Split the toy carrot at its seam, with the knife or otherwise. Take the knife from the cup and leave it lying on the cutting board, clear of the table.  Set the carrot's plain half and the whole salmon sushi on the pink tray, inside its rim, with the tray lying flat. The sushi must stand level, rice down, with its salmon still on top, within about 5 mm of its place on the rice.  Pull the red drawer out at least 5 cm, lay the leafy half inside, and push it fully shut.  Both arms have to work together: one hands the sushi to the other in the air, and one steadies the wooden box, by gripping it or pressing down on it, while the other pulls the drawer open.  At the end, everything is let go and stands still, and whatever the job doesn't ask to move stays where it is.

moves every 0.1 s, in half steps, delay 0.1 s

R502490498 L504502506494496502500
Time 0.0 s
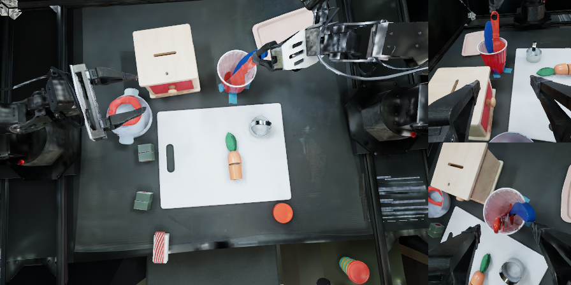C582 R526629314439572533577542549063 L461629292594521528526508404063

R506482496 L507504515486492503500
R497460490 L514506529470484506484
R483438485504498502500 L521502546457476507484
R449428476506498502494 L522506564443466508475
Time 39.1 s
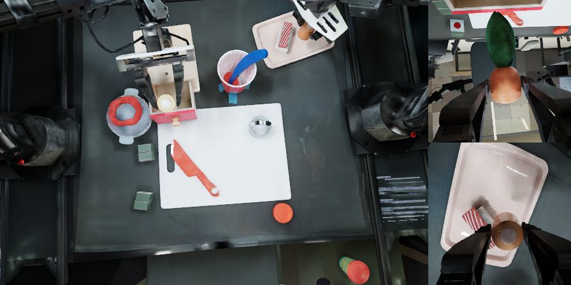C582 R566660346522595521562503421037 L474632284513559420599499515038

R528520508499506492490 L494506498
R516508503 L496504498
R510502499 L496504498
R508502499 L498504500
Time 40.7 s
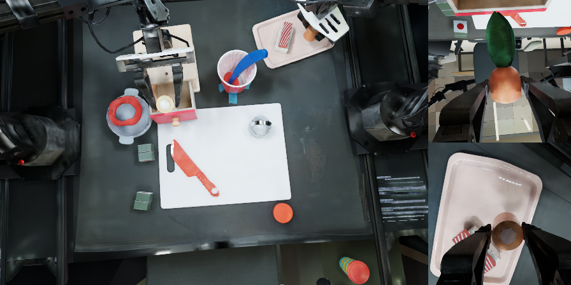C582 R569663347526595519560500420037 L474632284511560420599499513038

R498546502500500506490 L499528514508498503490
R500562500498500506490 L497542520512500503490
R502554498 L494554526516500505490
R500540498498498502490 L492560530520498505490
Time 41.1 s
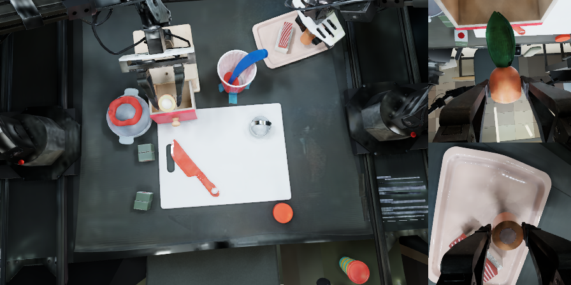C582 R569671348522596519559503419037 L474638286510565424599499512038

R502524498 L492558530524498506490
R502516498 L492554528528498506490
R504512498 L492548524528500506490
R502510498 L493542520530500506490
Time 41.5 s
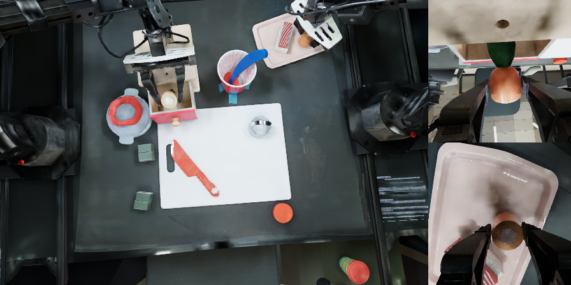C582 R569673348521596520560503420037 L473648292509576435599499513038

R502510496498500498517 L495534514530500504490
R500506496498500500517 L495528514532500504490
R500504498498500500514 L495522510532500504490
L497520508532498502490
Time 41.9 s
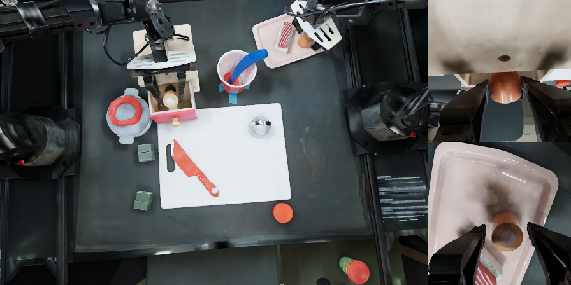C582 R569674347522596519560502420052 L473654294506586449599501513038

L498522506532498502490
L498522506532500502490
R496488500 L498524504532500502490
R494476498 L498524502532500502490
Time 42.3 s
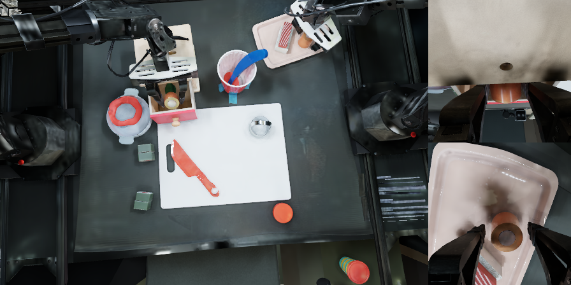C582 R569674347522596518559501420052 L473660294504594465599501513038

R484446499502500502500 L498528502530500502490
R470416502506500506500 L498532504526500502490
R449402511513496515508 L498532506520502501490
R436402520517494521508 L498530506518502501490
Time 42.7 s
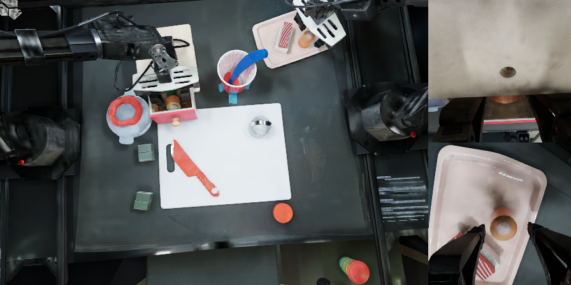C582 R567664347522596519559503419055 L473665294503598479599500513038

R440420526516494523506 L498526504512500501490
R448438526515496521500 L496524504508500501490
R465460520511496513500 L494516504
R475472510507496509500 L494510504
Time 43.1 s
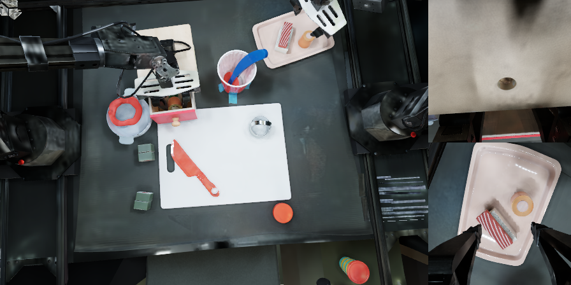C582 R561656350513596525559513420061 L473668295503599484599499513038

R481478507506496506500 L494508502502500502514
R484480505506498506500 L494506502502500502507
R484480505506498506500 L496504502500498502505
R484482505506498504500
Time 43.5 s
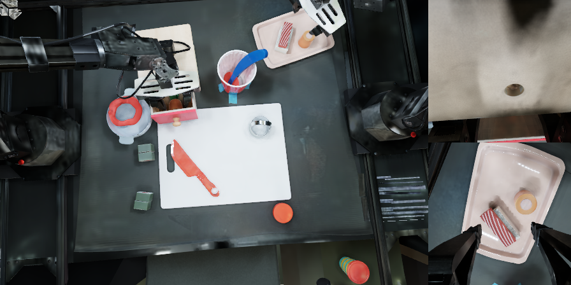C582 R560655350512596526559514421061 L472669295503599485599499513045

R488486503
R494492504
R498496502
L500490500
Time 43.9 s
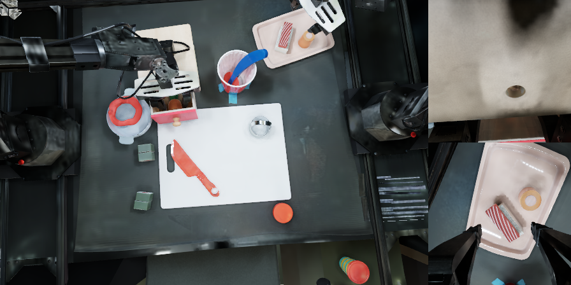C582 R558653351510596528560516422061 L472669295502599485599500513045

L500480500
L502456498
L504432502
L510404497506502496494
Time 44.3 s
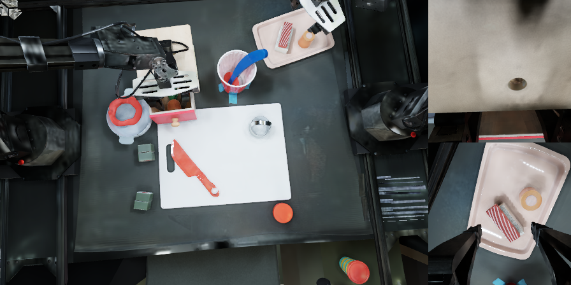C582 R558653351510595528560517422061 L471665294500599484599502514044

L513390489508502495494
L515406461516508497480
L516426439522510500483
L519476421532516502477
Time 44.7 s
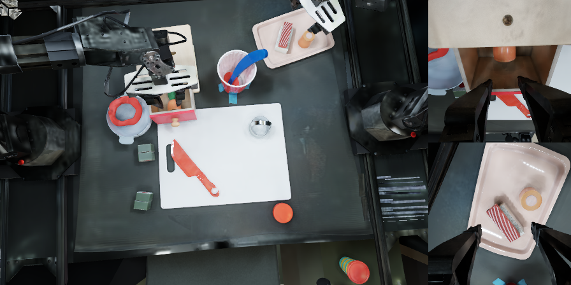C582 R558653351510595528560517422061 L472652289498600491599503513023

L520516413540522505485
L517552431542528503485
L511578451542530505493
L507568480532524502500
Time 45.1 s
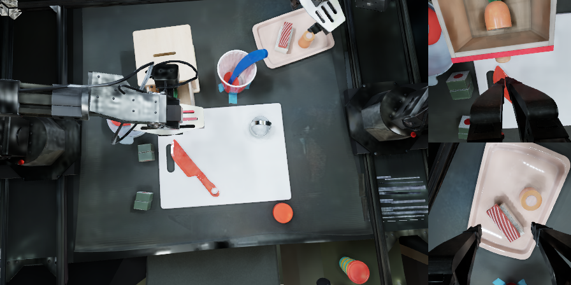C582 R558653351510595528560517422061 L474659276496599516600504500000

L506552496524520502500
L504526504514510501500
L502510504506504500500
L502502502
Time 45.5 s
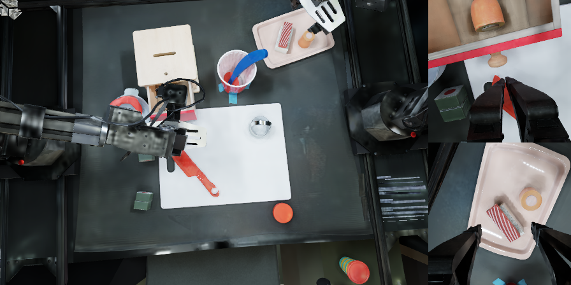C582 R558653351510595528560517422061 L475665275497597525600505493000

L500500500
hold
hold
L500498504
L499498508
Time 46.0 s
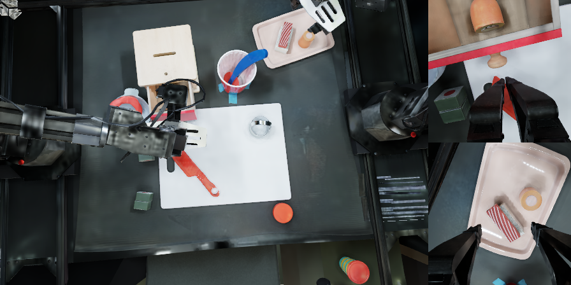C582 R558653351510595528560517422061 L475665275497597526600505493000

L496498522502502500500
L494500536
L492498560
L491494578
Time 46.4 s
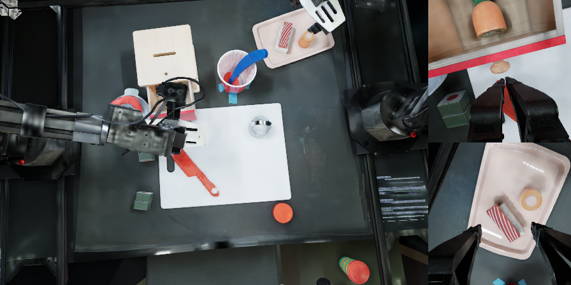C582 R558653351510595528560517422061 L474666279496596526599506491000

L490492588
L490490594
L490490590
L488490581
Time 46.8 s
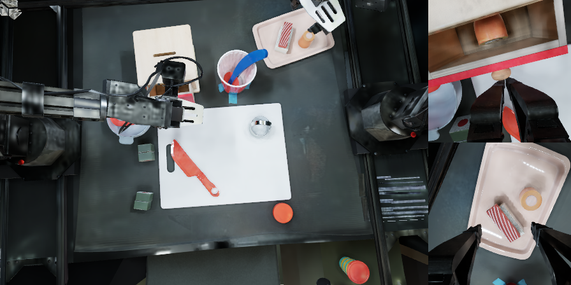C582 R558653351510595528560517422061 L472667293496596526599507491000

L492490564
L492490554
L495490538
L498488528
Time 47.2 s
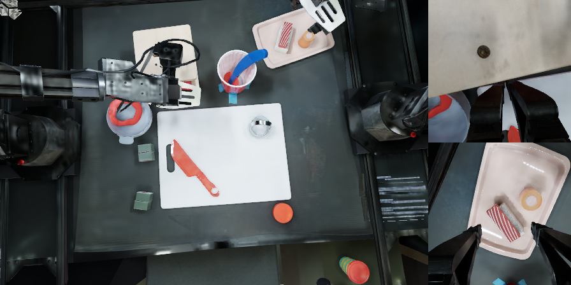C582 R558653351510595528560517422061 L471667301496596526599506491000

L499490520
L499490516
L499488516
L499490516
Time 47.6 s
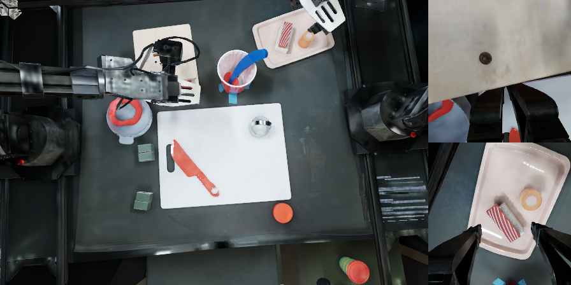C582 R558653351510595528560517422061 L471667301496597526599507491000

L502484504500500498514
L503478486500500498506
L519464455500504494535
L535450426501510490530
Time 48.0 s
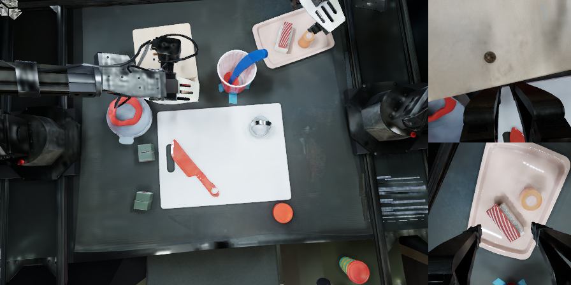C582 R558653351510595528560517422061 L471664301496596526599506492017

L543450423501514486540
L541454433501514486528
L527470462501508490516
L517482479500504494500
